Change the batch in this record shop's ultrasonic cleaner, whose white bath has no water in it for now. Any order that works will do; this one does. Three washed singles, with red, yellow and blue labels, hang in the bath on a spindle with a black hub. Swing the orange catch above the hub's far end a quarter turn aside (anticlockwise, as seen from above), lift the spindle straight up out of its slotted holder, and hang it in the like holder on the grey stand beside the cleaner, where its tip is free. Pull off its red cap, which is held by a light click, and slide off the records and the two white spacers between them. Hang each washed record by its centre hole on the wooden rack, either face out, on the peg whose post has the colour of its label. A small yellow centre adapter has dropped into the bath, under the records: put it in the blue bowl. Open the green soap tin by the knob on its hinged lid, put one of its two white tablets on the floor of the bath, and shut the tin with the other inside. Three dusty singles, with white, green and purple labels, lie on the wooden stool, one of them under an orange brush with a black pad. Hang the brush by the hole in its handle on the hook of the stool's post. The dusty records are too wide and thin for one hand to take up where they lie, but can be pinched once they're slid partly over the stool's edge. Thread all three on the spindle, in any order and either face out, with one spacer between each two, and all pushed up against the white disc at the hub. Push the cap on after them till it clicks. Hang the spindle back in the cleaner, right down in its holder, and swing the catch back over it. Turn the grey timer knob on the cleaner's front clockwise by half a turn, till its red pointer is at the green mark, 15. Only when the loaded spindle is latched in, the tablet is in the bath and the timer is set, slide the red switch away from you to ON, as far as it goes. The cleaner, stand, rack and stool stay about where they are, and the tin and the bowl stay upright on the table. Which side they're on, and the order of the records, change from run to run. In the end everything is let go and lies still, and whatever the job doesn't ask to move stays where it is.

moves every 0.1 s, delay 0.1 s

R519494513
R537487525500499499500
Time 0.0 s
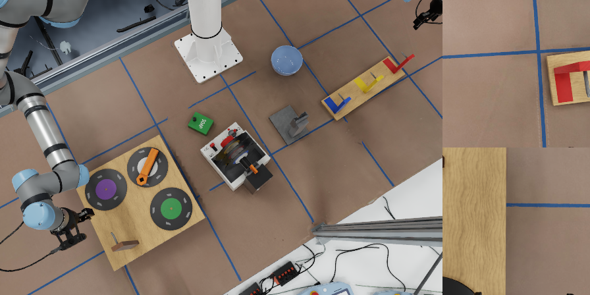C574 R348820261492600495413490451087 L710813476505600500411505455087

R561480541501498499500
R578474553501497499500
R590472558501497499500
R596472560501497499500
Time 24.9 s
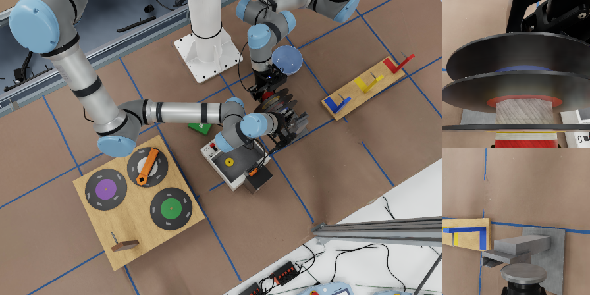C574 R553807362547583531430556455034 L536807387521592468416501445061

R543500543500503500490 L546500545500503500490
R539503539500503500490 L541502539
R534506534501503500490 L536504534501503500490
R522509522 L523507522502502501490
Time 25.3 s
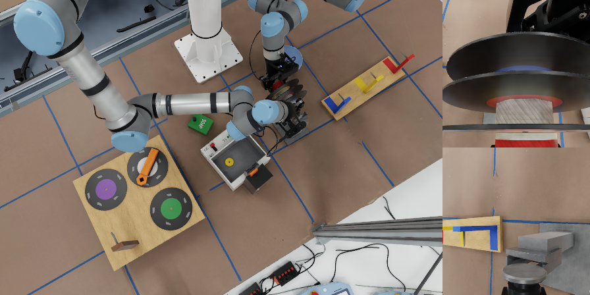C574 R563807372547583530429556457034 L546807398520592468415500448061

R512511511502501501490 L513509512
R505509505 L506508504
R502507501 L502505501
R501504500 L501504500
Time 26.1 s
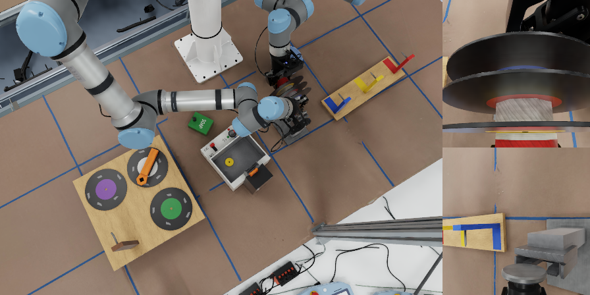C574 R566810375547583531428556459034 L549809401519593468414500449061

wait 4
R502504500501500500490 L501504499502499501490
R502509500502500501490 L501509499503500501490
R502512500503500501490 L500512499504500502490
R501514500503500502490 L499514499503500502490
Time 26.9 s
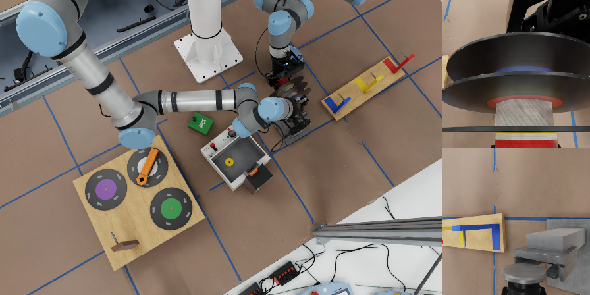C574 R566812375546583531428556459034 L550811400519594470414501448061

R500514501503500502490 L499512500503500502490
R500513502 L498511501
R499510504 L498509503
R498508505 L497508505
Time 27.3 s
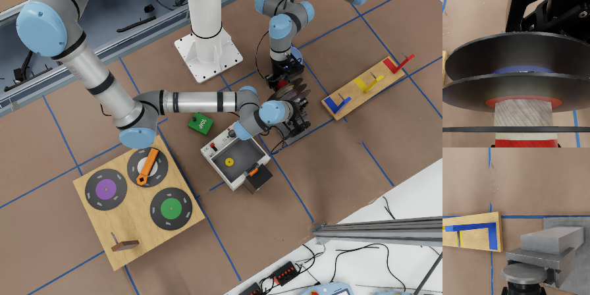C574 R566815375545583533427556460034 L550813400518595473414501448061

R498509505 L497509504
R498511504 L497511503
R498511502 L498510501
R498509501 L498508500
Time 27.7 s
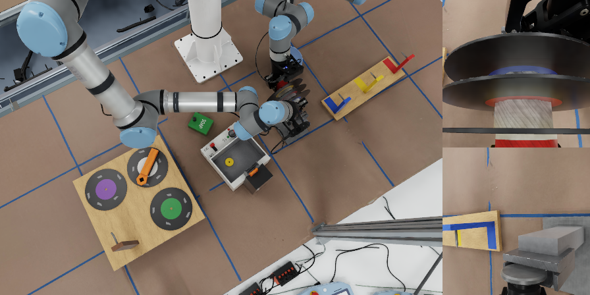C574 R566816376545583533427556460034 L550816401518595473414501448061

R499507501 L498506500
R499505501 L499504500
R499503501 L499502501
R499502501
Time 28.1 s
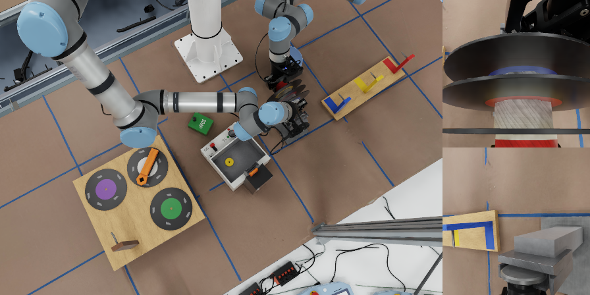C574 R566818376545583533427556460034 L549817401517595473414501448061

R499502501
R499501501
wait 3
R500509500498500499490 L499509499498500499490
R500516499497500498490 L500518498496500498490
R500518499496500498490 L500520498496500498490
R500517500497500498490 L500519498497500498490
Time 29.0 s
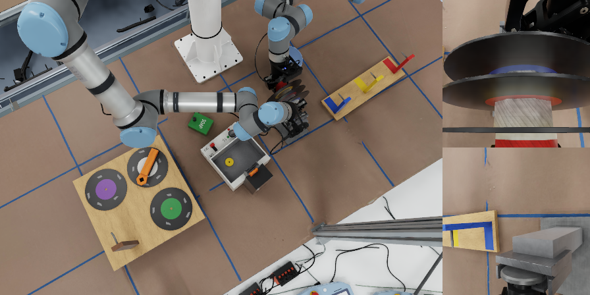C574 R566820376546583532427556460034 L549819401518594471414501448061

R500512500 L500514498
R500508500 L500509499
R500505500 L500505499
R500503500 L500503499
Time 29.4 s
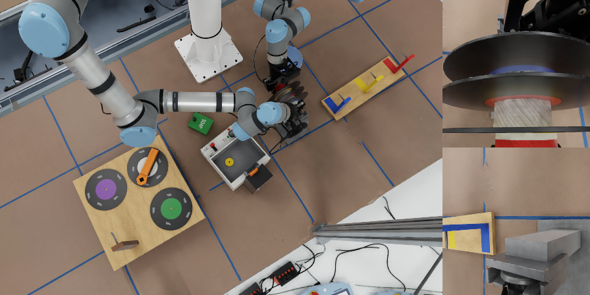C574 R566822376547583531428556459034 L549822401519593470414501448061

R499502500500500500515
R499502500500501500515
R499501500500501500515
R499501500500501500515
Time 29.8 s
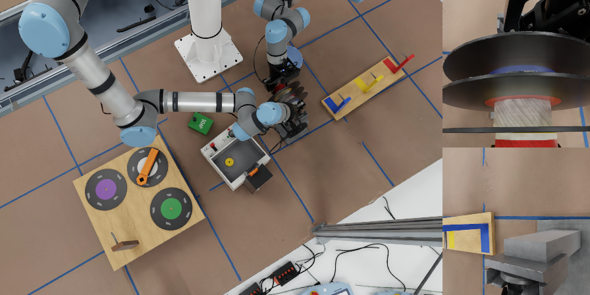C574 R566823376547583531428556459035 L549823401519593470414501448061

R499501500500500500515 L501503499498500499490
R499502499 L501506499497500499490
R499502499 L501508499497500498490
L501508500497500498490
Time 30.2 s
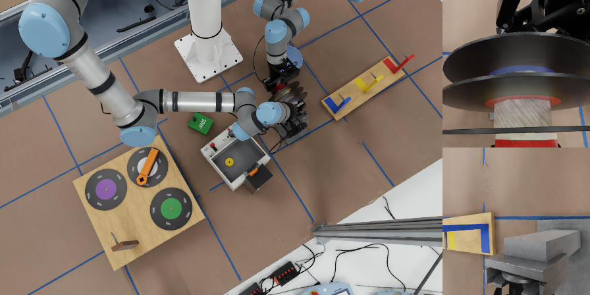C574 R566823376547583531428556459049 L549824401520593468414500448061

L501507500
L501505500
L501503500
L501502500
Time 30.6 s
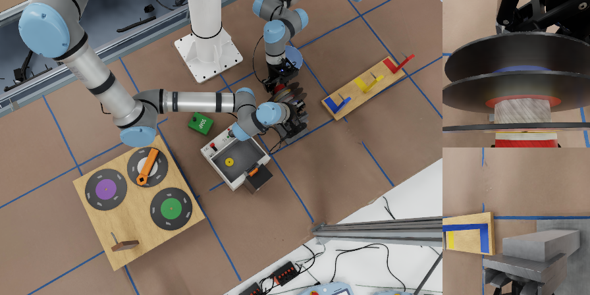C574 R566823376547583531428556459050 L549825401521592467414501448061

hold
hold
hold
hold
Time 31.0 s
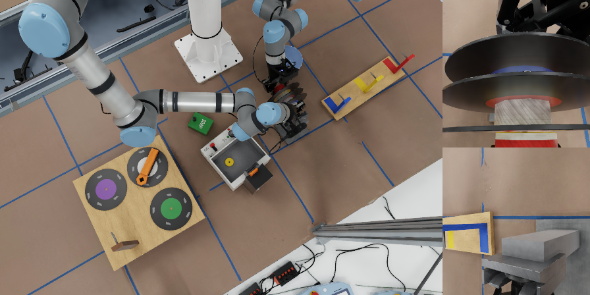C574 R566823376547583531428556459050 L549825401521592466414501448061

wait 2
R489484491 L497499505499500500490
R478470483 L494499510
R464470469494486501500 L490499516
R453474457489472501500 L487498519
R448490453484460502500 L486499522
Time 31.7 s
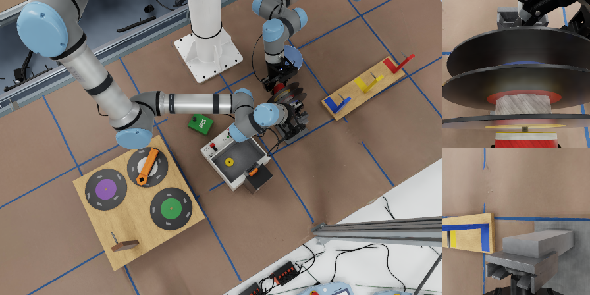C574 R560817371545584531430555454050 L548825403521592466414501448061

R446503451481453502500 L485499524
R442511460481451503500 L488499519
R439514468481451503500 L491499514
R436514479482452503494 L495499509
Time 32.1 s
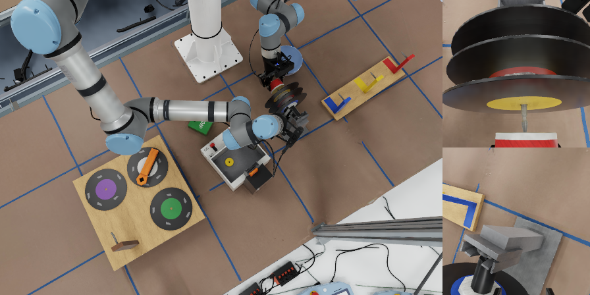C574 R547818360531590532454543423050 L545825408521592466414500448061

R433514487482452503494 L497499505
R431513493482453503491 L499499503
R429513496482453503491 L499499502
R429514499482453503491
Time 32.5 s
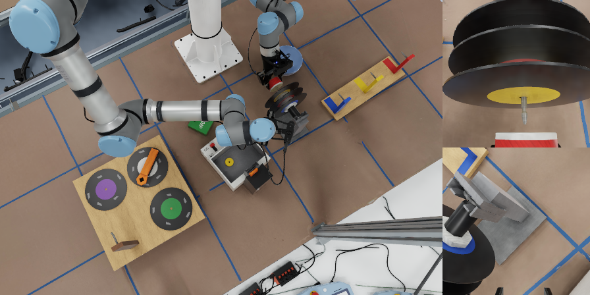C574 R532821356517595527488529405044 L544825409521592466414500448061

R428514502482453503493
R429514502482453503491
R429514502482453503492
R431513502482455503491
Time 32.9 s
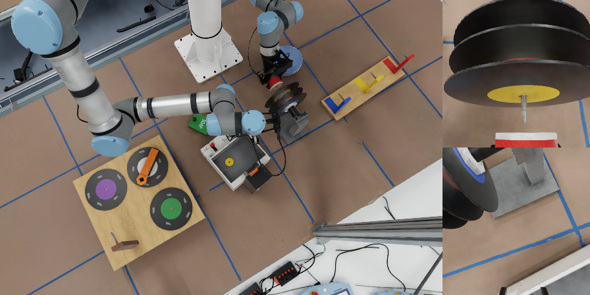C574 R515824356507598516525514404037 L544825410521592466414500448061

R433512501483457503492
R444510501486464503493
R455508501489471502494
R470506501493481502495
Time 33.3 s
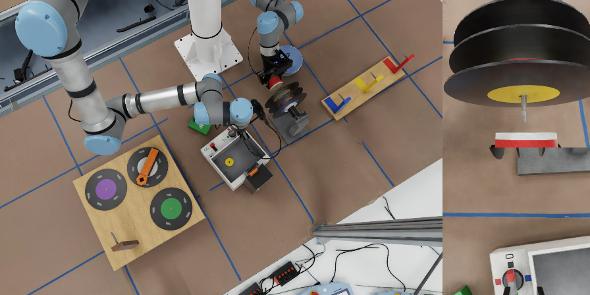C574 R500827356501600504556503417029 L544825410521592466414500448061

R481504501496489501500
R489503501498494501500
R494502501499497501500
R497501501
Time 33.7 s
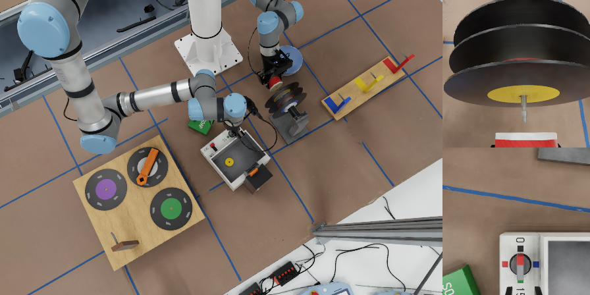C574 R496827356500600501563500422026 L544825410521592466414500448061

R498501501
R499501501
hold
hold
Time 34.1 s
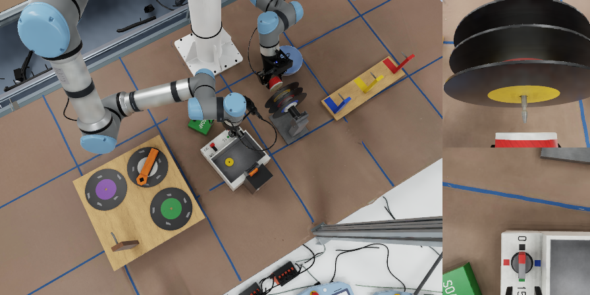C574 R495828357499600500564501423026 L544825409521592466414500448061

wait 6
R505516505 L486506516497502505490
R511533509 L473512533495504512490
R511543510 L457522553492507519490
R511547509500501499500 L446529567490509524490
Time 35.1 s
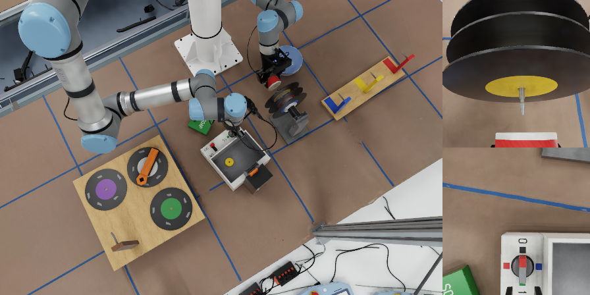C574 R497832358499600500563501423026 L540827414515592463413494450061

R506537506 L448543566491508522490
R502525503 L452554562492506518490
R499515501500500500487 L471565540495504512490
R499508500500500500487 L488573520497502507490
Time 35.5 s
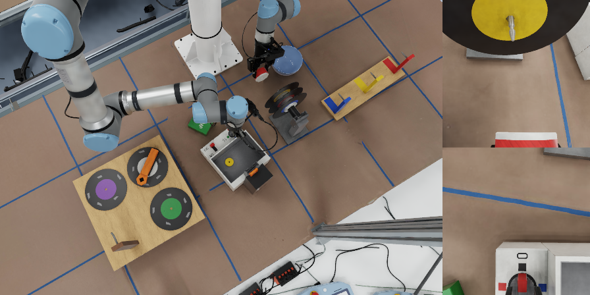C574 R498840359500600501563500422026 L528838428497590456413475457061

R499504500500500500487 L498562507499501503490
R499502500 L503550501
R499501500500500500495 L503532499
L502519499
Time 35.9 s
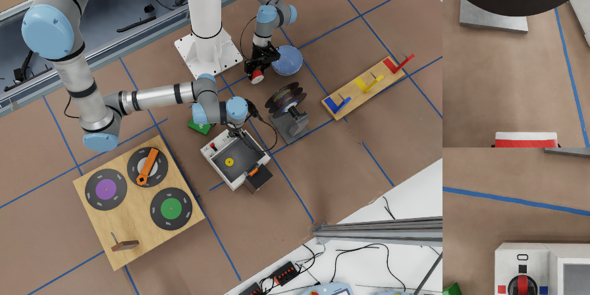C574 R498841359500600501563500422013 L527852430494589455413473458061

L501510499
L501505500
L501502500500500500515
L500501500500500500515
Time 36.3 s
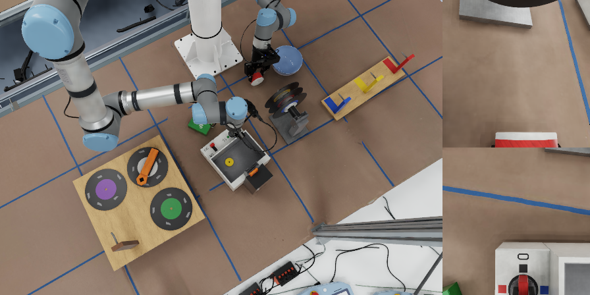C574 R498841359500600501563500422013 L527855430494589455413473458061

L500500500500500500515
L500500500500500500515
L500500500500500500512
hold
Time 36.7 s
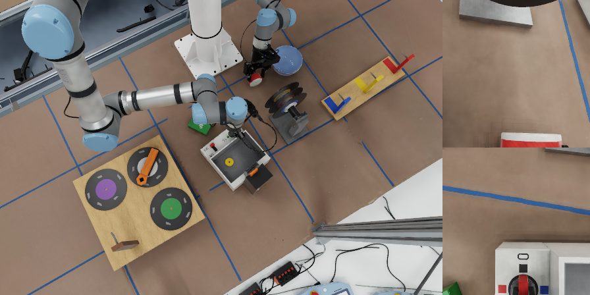C574 R498841359500600501563500422013 L527855430494589455413473458076

hold
hold
R500500500500521500500 L501477499
R500500500500541500500 L502455497
R500500500500562500500 L507433491503513496500
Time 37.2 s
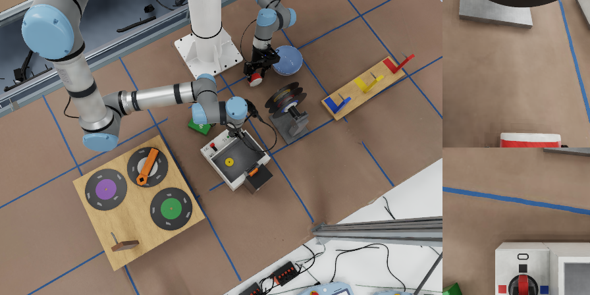C574 R498841359500600500557500418013 L527852430494589455413473458076

R500501499500576500500 L511419486505526493500
R500501499500581500500 L516420479508539489500
R500501499500582500500 L520425475510547487500
R500500500500581500500 L521430472511550486500
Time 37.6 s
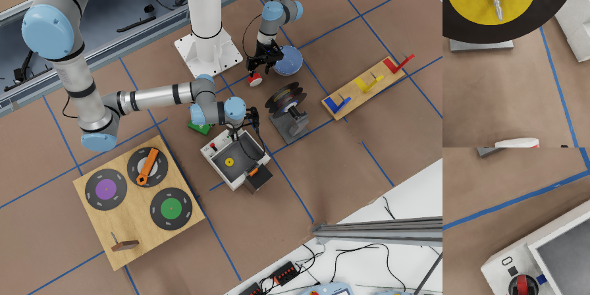C574 R498841359500600500498500400013 L530835426491592461405481478076

R500500500500579500500 L521433472511550486500
R500500500500578500500 L522436471511550486500
R500500500500578500500 L523437470511549487500
R500500500500578500500 L525441467510548487491
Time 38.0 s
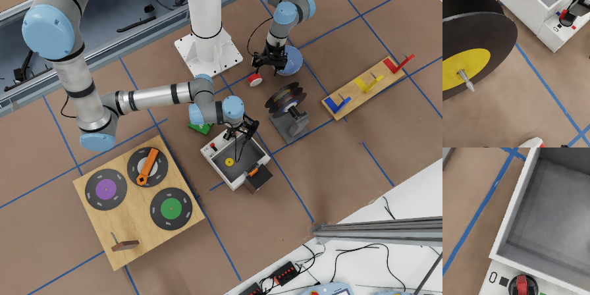C574 R498841359500600500437500423013 L535819419489596475402493518076

R500500500500578500500 L527443465510548487491
R500500500500577500500 L529448461510547487479
R500501500500577500500 L532453458511547487479
R500501500500577500500 L533459456510545487470
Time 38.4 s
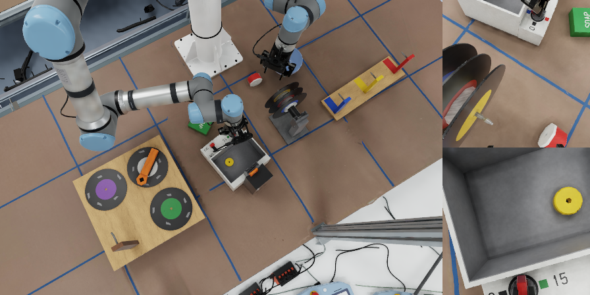C574 R498841359500600500403500477013 L542806410492599487416501555066

R500500500500577500500 L534463455510544488471
R500500500500577499500 L529472462508536490466
R501500500500577499500 L523479469507528492468
R501500500500572499500 L515487480505518495475
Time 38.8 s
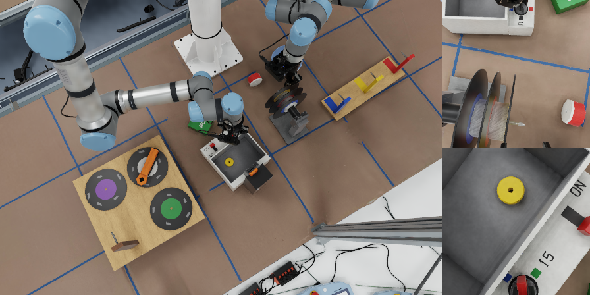C574 R498841359500600500408500540013 L550798400499600496440503580037

R501500500500566500500 L509493488503511497480
R501500500500548500500 L505496494502505499492
R501500500500532500500 L503498497501502499495
R501500500500518500500 L501499499
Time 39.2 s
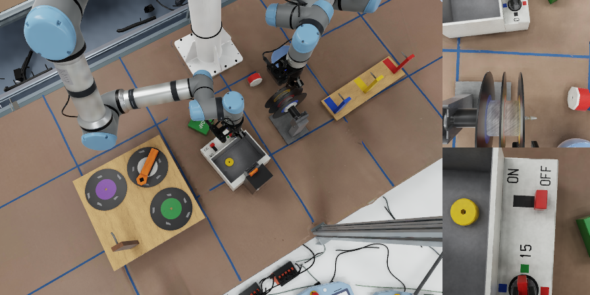C574 R498841359500600500439500579013 L552797397501600499447502585017

R501500500500509500500
R501500500500504500510
R501500500500502500510
R500500500500501500510
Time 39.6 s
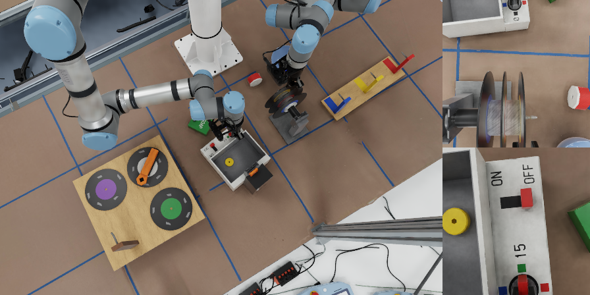C574 R498841359500600500445500584013 L552797397502600499447502585017

R500500500500500500510
hold
hold
hold
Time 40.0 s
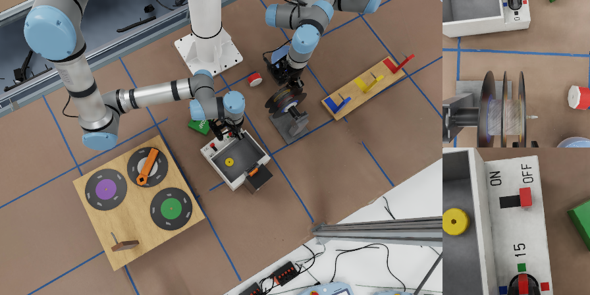C574 R498841359500600500446500584023 L552797397502600499447502585017

R496482502 L499516502
R492464504 L497531503499501501500
R478462510491484499500 L499539502
R465466514483468499500 L500541501
R455483517476457499500 L501532500
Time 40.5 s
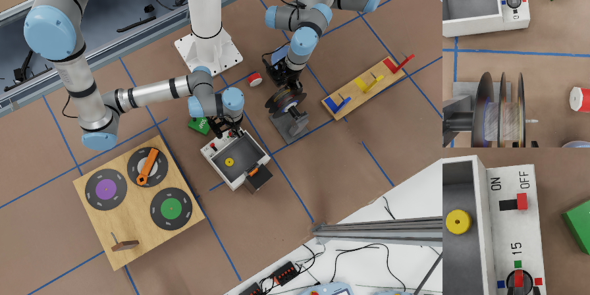C574 R495834361501600496440503580023 L551803397501600498448502585017

R450497520473450499500 L501522500
R451504520472450499500 L501514500
R453505520473450499500 L501508500
R456505519474452499500 L501504500500500500483
